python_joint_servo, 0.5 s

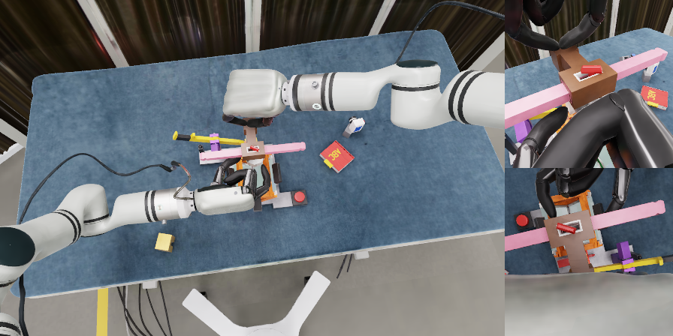R joints 83 -65 -2 -73 -118 41 34, 452 -23 198, -22 13 -97, 27 96 7, 0, tips -13 101 97, -33 106 129, -30 86 77, -42 86 60, -61 81 54. L joints -60 -101 0 -45 130 82 65, 384 -19 161, 78 -48 -40, -53 -85 -1, 44, tips 12 90 118, 34 127 143, 31 83 84, 45 84 67, 61 81 58. Camera 147 10 760, 35 -5 -93, -14 -99 0
right.servo_j([1.457, -1.134, -0.031, -1.267, -2.058, 0.710, 0.593])
right.gripper.move(0.000)
right.move_thumb(-0.013, 0.101, 0.097)
right.move_index(-0.033, 0.106, 0.129)
right.move_middle(-0.030, 0.086, 0.077)
right.move_ring(-0.042, 0.086, 0.060)
right.move_little(-0.061, 0.081, 0.054)
left.servo_j([-1.044, -1.760, 0.006, -0.793, 2.272, 1.427, 1.135])
left.gripper.move(0.044)
left.move_thumb(0.012, 0.090, 0.118)
left.move_index(0.034, 0.127, 0.143)
left.move_middle(0.031, 0.083, 0.084)
left.move_ring(0.045, 0.084, 0.067)
left.move_little(0.061, 0.081, 0.058)

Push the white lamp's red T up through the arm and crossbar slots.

right.move_thumb(-0.013, 0.101, 0.098)
left.servo_j([-1.015, -1.731, 0.020, -0.862, 2.288, 1.425, 1.181])
left.gripper.move(0.052)
left.move_thumb(0.012, 0.090, 0.117)
left.move_index(0.034, 0.126, 0.143)
